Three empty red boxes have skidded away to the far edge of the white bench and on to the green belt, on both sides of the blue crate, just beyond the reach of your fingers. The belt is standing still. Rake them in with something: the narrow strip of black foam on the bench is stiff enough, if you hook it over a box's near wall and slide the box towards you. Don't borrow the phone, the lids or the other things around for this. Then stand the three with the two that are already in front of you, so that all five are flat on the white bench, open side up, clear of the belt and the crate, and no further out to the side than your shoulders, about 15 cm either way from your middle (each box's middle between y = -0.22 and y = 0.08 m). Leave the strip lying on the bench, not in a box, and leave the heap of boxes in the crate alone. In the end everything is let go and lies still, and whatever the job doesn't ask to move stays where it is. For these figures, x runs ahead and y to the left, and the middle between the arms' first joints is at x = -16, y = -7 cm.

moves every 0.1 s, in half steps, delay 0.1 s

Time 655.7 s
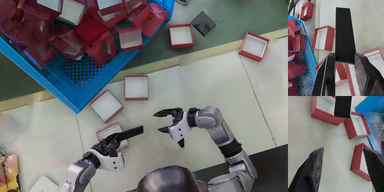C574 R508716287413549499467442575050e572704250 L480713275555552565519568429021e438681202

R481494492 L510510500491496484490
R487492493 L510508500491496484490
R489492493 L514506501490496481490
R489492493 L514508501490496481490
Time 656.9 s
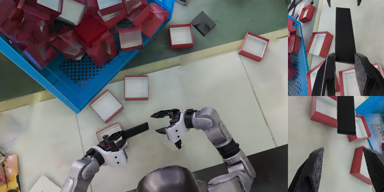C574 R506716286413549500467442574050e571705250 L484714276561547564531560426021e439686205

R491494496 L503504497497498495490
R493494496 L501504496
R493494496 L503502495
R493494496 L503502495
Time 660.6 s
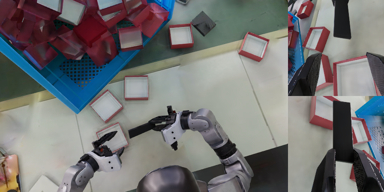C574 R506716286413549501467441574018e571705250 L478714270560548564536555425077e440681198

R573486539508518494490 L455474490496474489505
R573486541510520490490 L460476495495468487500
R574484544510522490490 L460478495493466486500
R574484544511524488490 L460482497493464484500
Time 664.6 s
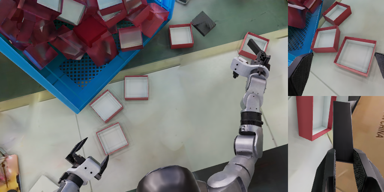C574 R600715350536541583499411545018e574692268 L464708266539547580574536443081e445672186

R517490508503506495490
R511490505501504496490
R507488504
R505486503
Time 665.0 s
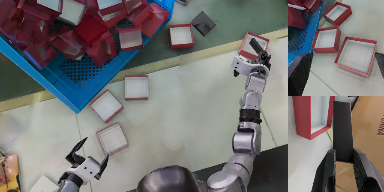C574 R602715351539540583499410544018e572691269 L463708267538547580574536443081e445671186

R505486503
R505486503
R503486503
R503486503
R503484503
R505486503
R505486503
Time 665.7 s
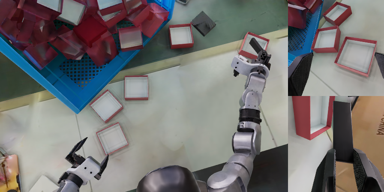C574 R602715351539540583499410544018e572691270 L463708267538547580574536443081e445672186

R506488501
R505486503
R505486503
R505488505499496487490
R505492507493492476490
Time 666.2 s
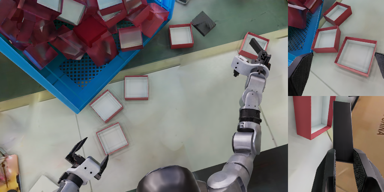C574 R602715351539541582499411545018e572691270 L463708267538547580574536443081e445672186

R506494510487486466490
R508494508486484462490
R508496508485484460490
R506500510485484460490
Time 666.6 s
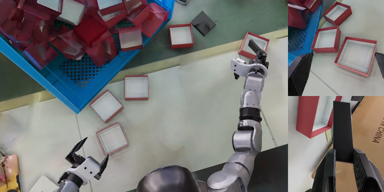C574 R601718352539541583477417551018e572689271 L463708267538547580574536443081e445672186

R506498510485484458490
R508502508483484457490
R508500508484486462490
R509500506485488466490
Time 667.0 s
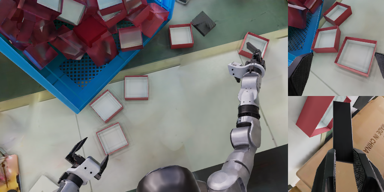C574 R601719354539540583455430555018e571687273 L463708267538547580574536443081e445672186

R499500496479490483490
R486500489474490498490
R472488487469488509490
R465482490465490517490
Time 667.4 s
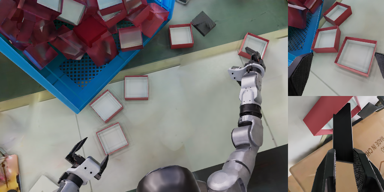C574 R600721352537549579447441561018e572686273 L463708267538547580574536443082e445672186

R459482474469486518490
R454486461475482519490
R448480451488476518490
R441474454498476518490
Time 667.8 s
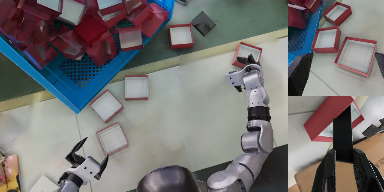C574 R592722344523568569445450567018e579685267 L463708267538547580574536443082e445672186

R441472454504476517490
R440470456506476518490
R445470455506476518490
R447472455507476516490
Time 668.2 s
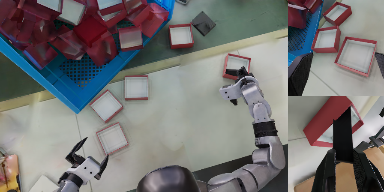C574 R584723334508571570441447561018e585686258 L463708267538547580574536443082e445672186

R447472455507476516490
R446474457507476514490
R444476456505476513490
R444476456505476515490
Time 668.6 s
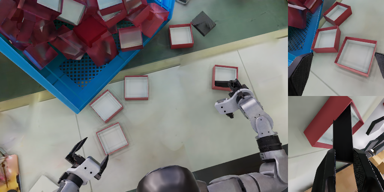C574 R573723323490572569436442551018e589686248 L463708267538547580574536443082e445672186

R445480453505476515490
R445484453505476515490
R445484455505474515490
R445486455503474515490
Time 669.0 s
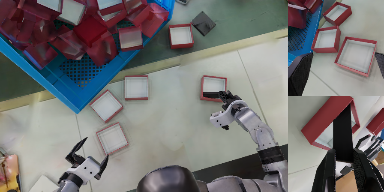C574 R565723314475571566435438543018e590686241 L463708267538547580574536443082e445672186

R445488453503476513490
R446492451503476513490
R446494451501476513490
R448496451502476511490
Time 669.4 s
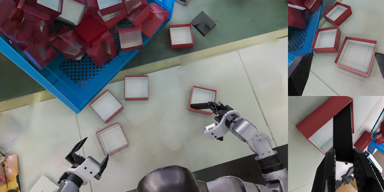C574 R554723304459569560435432533018e590686236 L463708267538547580574536443082e445672186

R446498451502476511490
R444502448500474510490
R445504446500474510490
R445506446497474512490
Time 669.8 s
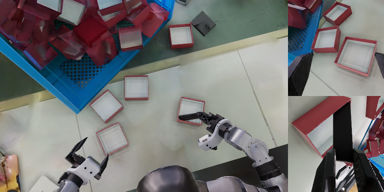C574 R544723295445565553436427523018e590687232 L463708267538547580574536443082e445672186

R443506446497476512490
R443508446497476512490
R448508449498478510490
R453508452498478508490
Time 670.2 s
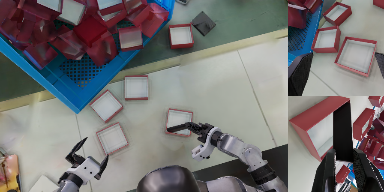C574 R533725285432560542439422514018e589689230 L463708267538547580574536443082e445672186

R475484474499486504490
R495458493500494502490
R512436511
R515426524500506502490
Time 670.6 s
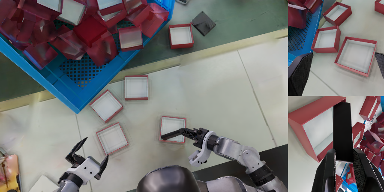C574 R530720283429559537439421510018e589688231 L463708267538547580574536443082e445672186

R517442549502516502490
R517462568503524505490
R521480581503528505490
R524492582502530502490
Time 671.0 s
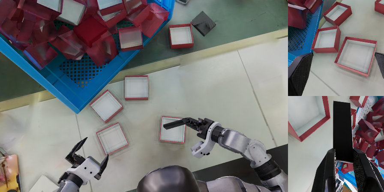C574 R532711293431556546443419513018e590686236 L463708267538547580574536443082e445672186

R522498581502530502490
R522498583502532502490
R524500583502532502490
R526500584502532500490e486508542
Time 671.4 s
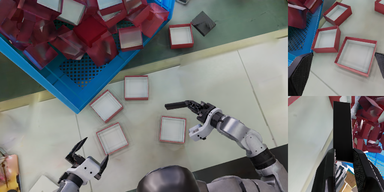C574 R533710305437553556447417519018e589689243 L463708267538547580574536443082e445672186

R526502584504532499490
R525502586504534499490
R525502586504534501490
R525504586504534501490
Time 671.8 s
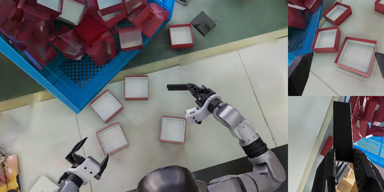C574 R535709321447549569454415526018e584692252 L463708267538547580574536443082e445672186

R525506586504536499490
R523506587506536499490
R523506587506536499490
R525508586506536499490
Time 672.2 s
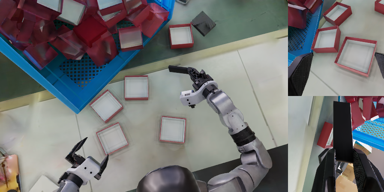C574 R536710333458547578460414530018e578695259 L463708267538547580574536443082e445672186

R524508585508538500490
R522510585508538500490
R520506558506528499490
R521504550504524499490
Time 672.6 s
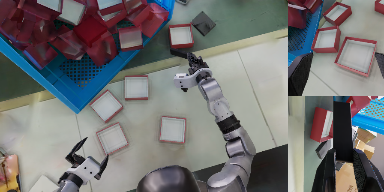C574 R537712348475543587468412535018e568696268 L463708267538547580574536443082e445672186

R517500549506522499490
R511498552506522499490
R514498538504518499490
R513496532504516499490
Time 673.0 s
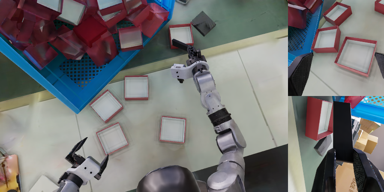C574 R537714355484542589473411537018e562695272 L463708267538547580574536443082e445672186

R512492529506512499490
R508492528506512499490
R509490525506510499490
R506490520504508499490
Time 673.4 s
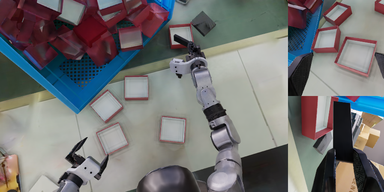C574 R538715359489541590475411538018e558694274 L463708267538547580574536443082e445672186

R506488520504508499490
R504486519504506499490
R504488519506506499490
R505488515504506499490
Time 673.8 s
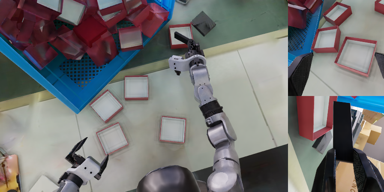C574 R538715361493541591477410538018e555693276 L463708267538547580574536443082e445672186

R502486511
R502482509
R501482506
R500482508
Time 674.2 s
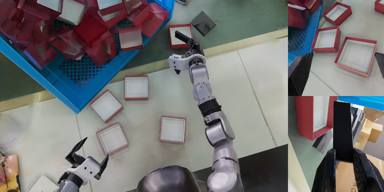C574 R539716362494541591478411539018e554692277 L463708267538547580574536443082e445672186

R500482508
R501482506
R499480506
R499480506506498499490
R501482506
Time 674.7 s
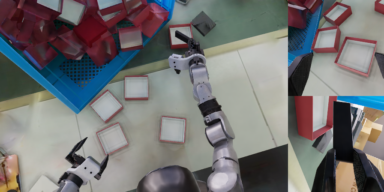C574 R539716362494541591478410539018e554692277 L463708267538547580574536443082e445672186

R501482506
R503482507
R503482507
R503482507
R504486509505496487490
R504488511505490477490
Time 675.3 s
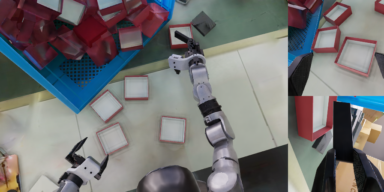C574 R539716362494540591477410538018e554692277 L463708267538547580574536443082e445672186

R501496513506484464490
R501500513507482461490
R500504510505480458490
R502506511506480456490
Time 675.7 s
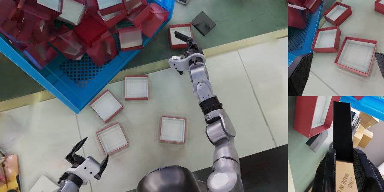C574 R539717364493539592457416533018e554690278 L463708267538547580574536443082e445672186

R500506510506480456490
R502506511504480456490
R500506508503482460490
R500506508504482464490
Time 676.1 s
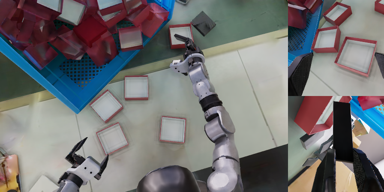C574 R538719365491539591434429524018e553688280 L463708267538547580574536443082e445672186

R497504497491486475490
R489502483476488486490
R481492475465490492490
R476488470460490495490
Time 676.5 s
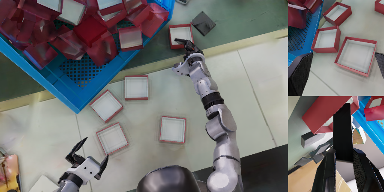C574 R538721363489548587423441523018e554686281 L463708267538547580574536443082e445672186

R474492453460490503490
R479490440463492510490
R481486430471494518490
R480484428478494524490
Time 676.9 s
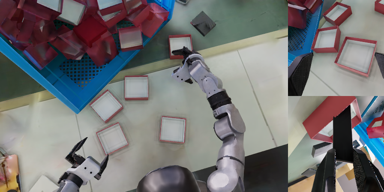C574 R536722354486568572421448533018e560685279 L463708267538547580574536443082e445672186

R484484427484496527490
R484480429486498527490
R485480431486498527490
R487482431486498527490
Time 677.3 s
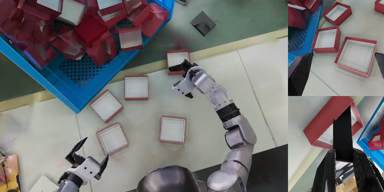C574 R534723339475575562426444538018e568690273 L463708267538547580574536443082e445672186

R489484430486498527490
R491486430486500527490
R491488432486500526490
R491490432486500526490
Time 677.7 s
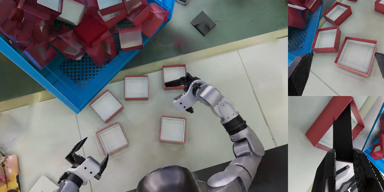C574 R532724324462577551435438544018e575694264 L463708267538547580574536443082e445672186

R491492432486498526490
R493494431484498525490
R493494439487500522490
R494494445488500518490
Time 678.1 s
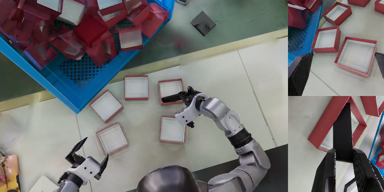C574 R530726312452577543441436549018e579696257 L463708267538547580574536443082e445672186

R498470475493500513490
R500448498498500508490
R509430514499506506490
R514424518496510507490
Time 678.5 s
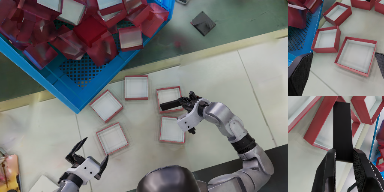C574 R529721307448575540445434551018e581696254 L463708267538547580574536443082e445672186

R525452506489520514490
R534484495481528520490
R538506486478534526490
R536506488478536526490
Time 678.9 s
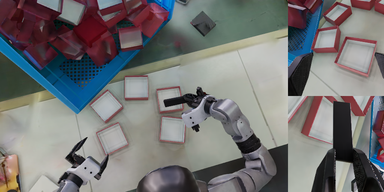C574 R533715307447574540456435562018e582694253 L463708267538547580574536443082e445672186

R536504488480536526490
R533504489480536526490
R534506487480536526490
R532506487480536526490
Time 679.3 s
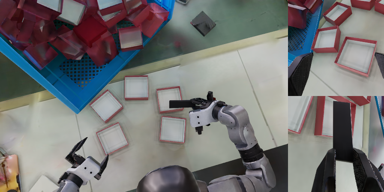C574 R538718304444572541480440578018e582697246 L463708267538547580574536443082e445672186

R532506485480536524490
R531506482480536524490
R531506482478536524490
R529508482478536526490
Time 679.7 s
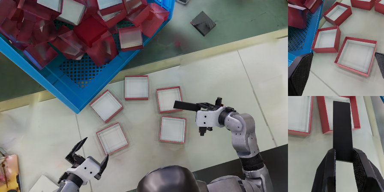C574 R543720301443569545509451587018e580700238 L463708267538547580574536443082e445672186

R527508480478534526490
R526508477478534526490
R526506477478534524490
R524508477476534523490
